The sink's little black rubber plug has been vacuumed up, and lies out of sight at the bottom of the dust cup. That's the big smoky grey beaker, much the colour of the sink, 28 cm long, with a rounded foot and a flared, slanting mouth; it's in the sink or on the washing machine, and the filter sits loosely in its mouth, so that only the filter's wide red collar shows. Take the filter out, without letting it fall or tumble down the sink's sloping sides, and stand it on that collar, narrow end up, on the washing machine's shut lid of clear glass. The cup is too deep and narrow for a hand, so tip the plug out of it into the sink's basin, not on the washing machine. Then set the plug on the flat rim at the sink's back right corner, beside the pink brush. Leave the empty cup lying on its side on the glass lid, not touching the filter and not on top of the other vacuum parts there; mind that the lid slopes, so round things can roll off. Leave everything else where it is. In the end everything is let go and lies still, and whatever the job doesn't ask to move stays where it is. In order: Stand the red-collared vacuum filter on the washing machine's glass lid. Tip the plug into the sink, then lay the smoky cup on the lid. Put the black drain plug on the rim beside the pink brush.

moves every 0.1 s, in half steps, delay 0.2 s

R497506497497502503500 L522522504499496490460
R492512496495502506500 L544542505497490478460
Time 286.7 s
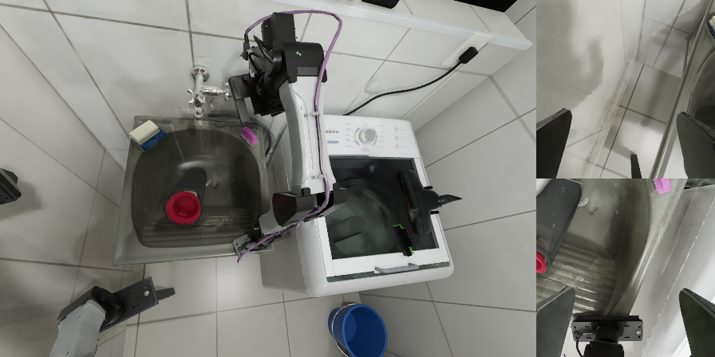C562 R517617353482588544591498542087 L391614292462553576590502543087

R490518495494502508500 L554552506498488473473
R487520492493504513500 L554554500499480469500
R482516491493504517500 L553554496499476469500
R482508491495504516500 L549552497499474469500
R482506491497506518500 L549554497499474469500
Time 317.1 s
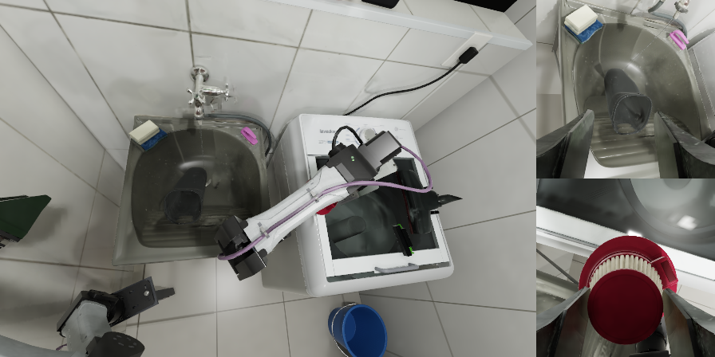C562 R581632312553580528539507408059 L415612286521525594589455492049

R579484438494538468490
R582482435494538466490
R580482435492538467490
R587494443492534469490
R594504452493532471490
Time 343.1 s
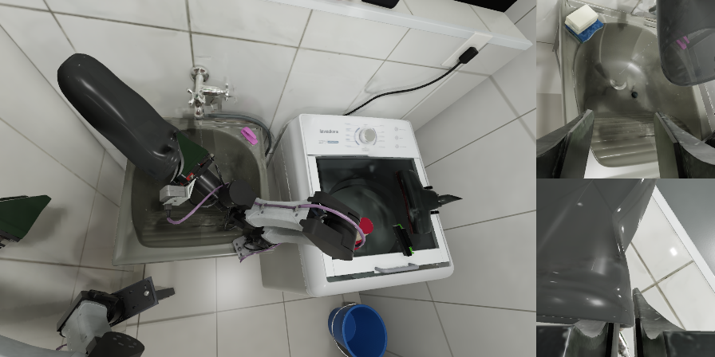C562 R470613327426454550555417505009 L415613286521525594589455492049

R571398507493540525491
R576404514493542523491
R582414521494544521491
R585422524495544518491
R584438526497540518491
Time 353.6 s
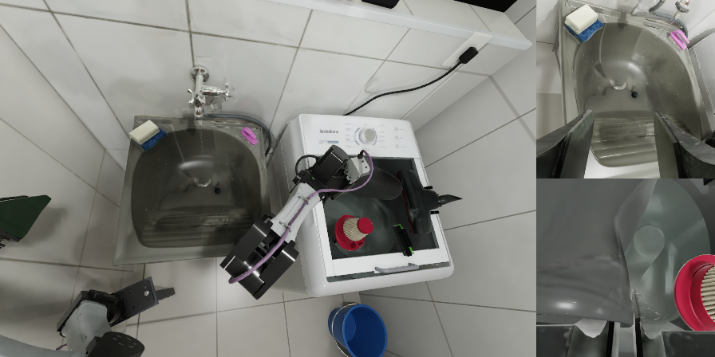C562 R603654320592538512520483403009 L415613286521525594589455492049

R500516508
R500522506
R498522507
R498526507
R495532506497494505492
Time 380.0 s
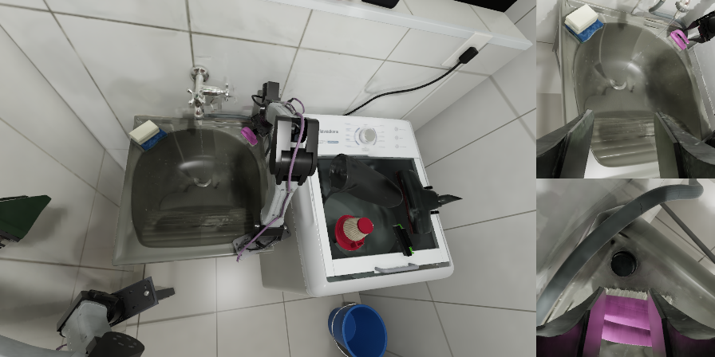C562 R531677392512586550560534428035 L415613286521525594589455492049

R507412381491498499500
R505446408489498499500
R504470438491498499500
R503494461491498499500
R502500472494498500500
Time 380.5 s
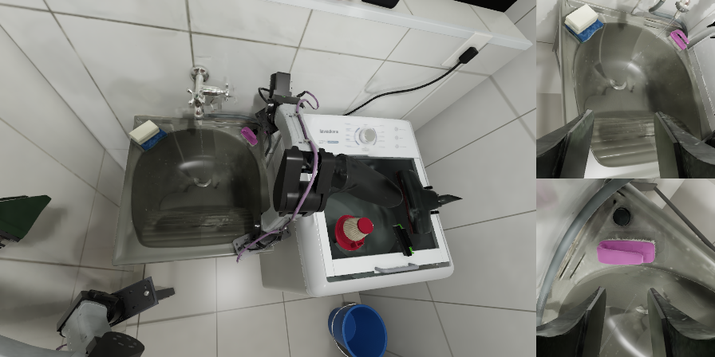C562 R532660380512585552560535428035 L415613286521525594589455492049

R501496477
R502496479
R501492483
R499488490
R499490496
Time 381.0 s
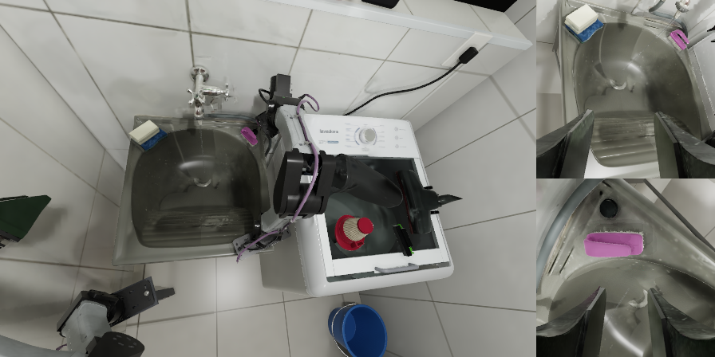C562 R532661376513587548560532427035 L415613286521525594589455492049

R497496499
hold
hold
hold
hold
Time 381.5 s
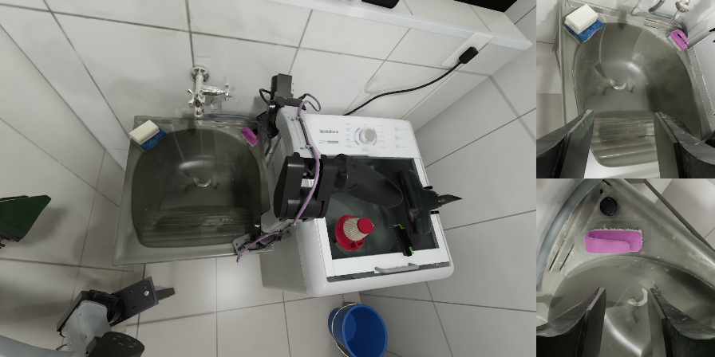C562 R532659375513586549560533427035 L415613286521525594589455492049

hold
hold
hold
hold
hold
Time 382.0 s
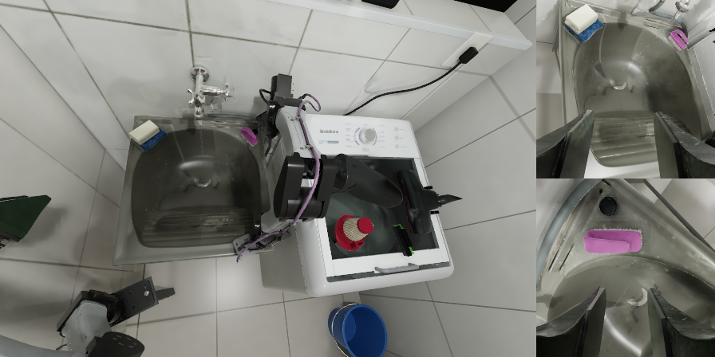C562 R532660375513586549560533427035 L415613286521525594589455492049

hold
hold
hold
hold
hold
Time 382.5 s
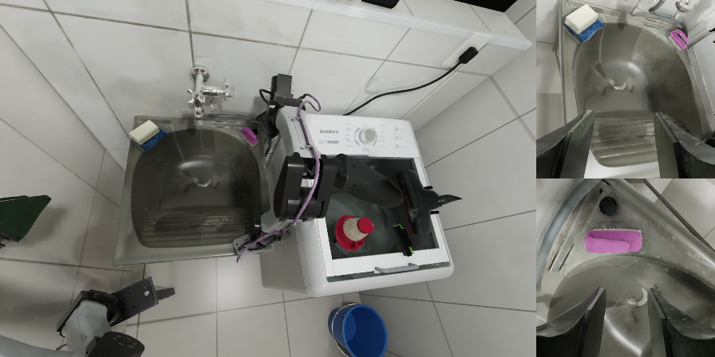C562 R532660375513586549560533427035 L415613286521525594589455492049

done
